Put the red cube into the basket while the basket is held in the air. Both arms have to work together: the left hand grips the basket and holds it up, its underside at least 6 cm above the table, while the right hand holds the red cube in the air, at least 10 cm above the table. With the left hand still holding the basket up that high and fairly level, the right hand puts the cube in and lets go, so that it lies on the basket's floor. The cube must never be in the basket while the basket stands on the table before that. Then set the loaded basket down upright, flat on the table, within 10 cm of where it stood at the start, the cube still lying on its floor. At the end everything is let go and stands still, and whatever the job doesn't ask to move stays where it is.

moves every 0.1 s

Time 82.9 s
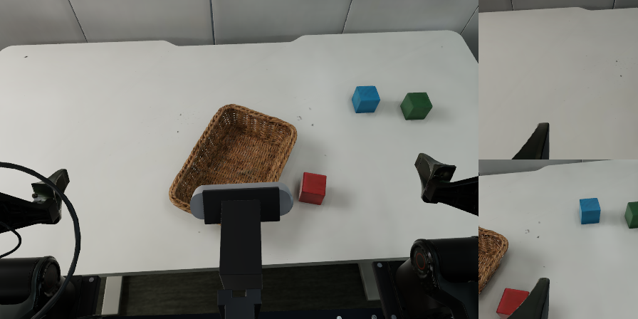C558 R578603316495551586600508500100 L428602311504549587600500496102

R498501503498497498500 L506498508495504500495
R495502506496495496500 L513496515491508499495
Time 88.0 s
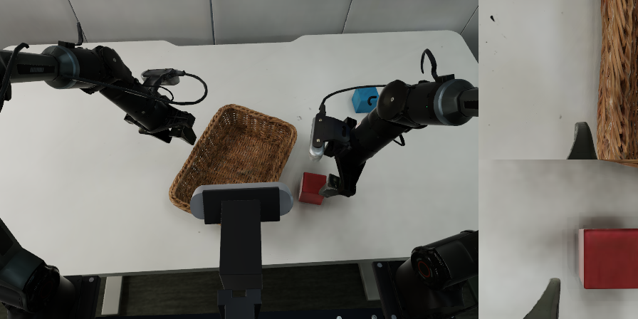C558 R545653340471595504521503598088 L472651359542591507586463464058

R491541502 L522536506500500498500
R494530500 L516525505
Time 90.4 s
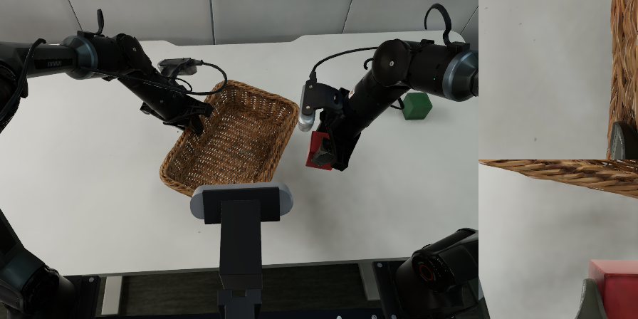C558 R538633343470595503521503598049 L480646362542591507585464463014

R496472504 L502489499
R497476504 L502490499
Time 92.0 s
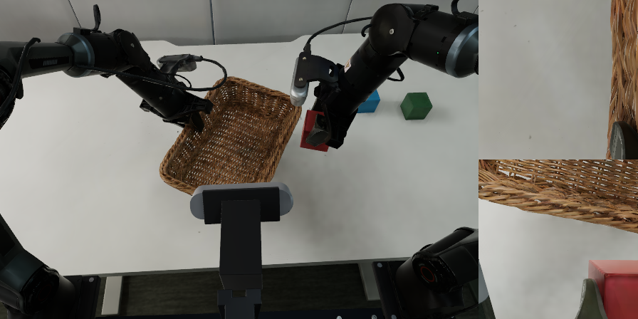C558 R535623345471595504522503598049 L480643362543590508585463463014

R501498501
hold
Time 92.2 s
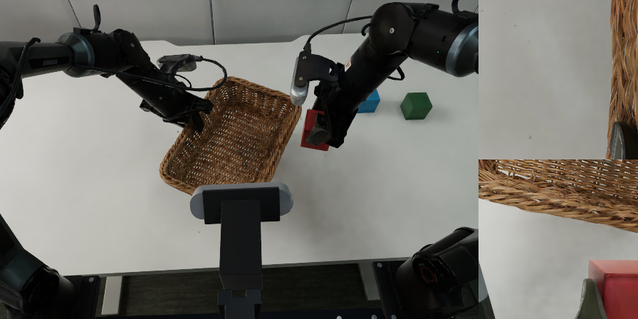C558 R535623346471596504522502598049 L480643362543590508585463463014

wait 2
R491499508
R481499517
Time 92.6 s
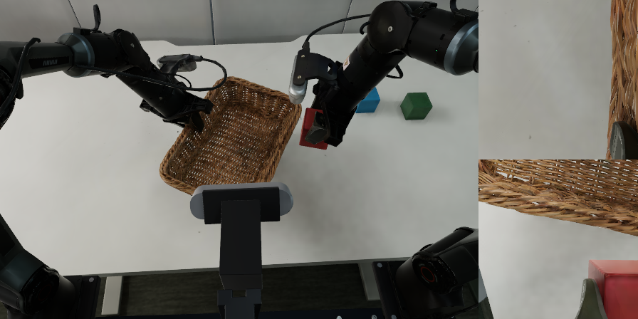C558 R533622347471596504521502598049 L480643362543590508585463463014

R472499524500502500490
R468500527
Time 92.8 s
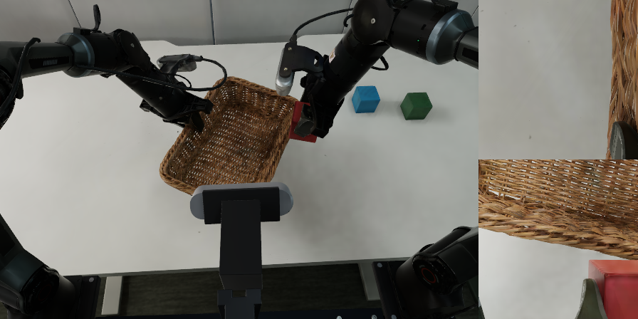C558 R528622351471596504522502598049 L480643362543590508585463463014

R467501528
R467505528500502500490
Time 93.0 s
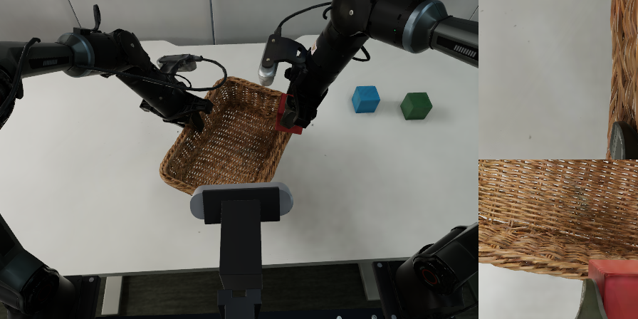C558 R522622355471596505523502597049 L480643362543590508585463463014

R468509528500503500490
R471510525
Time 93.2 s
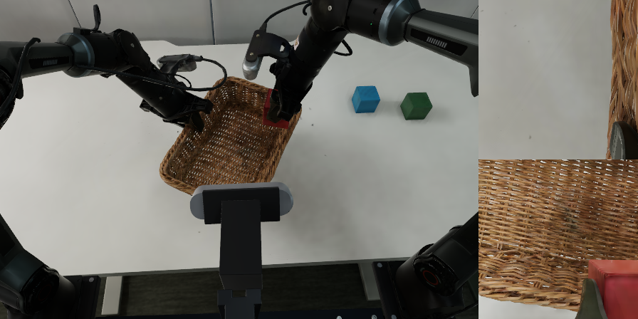C558 R517624359472596504524503597049 L480643362543590508585463463014

R477521521
R482531517
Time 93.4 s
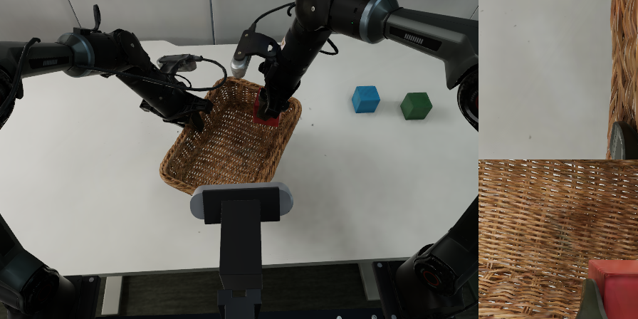C558 R513627362472596504525503597049 L480643362543590508585463463014

R488528512
R492530508
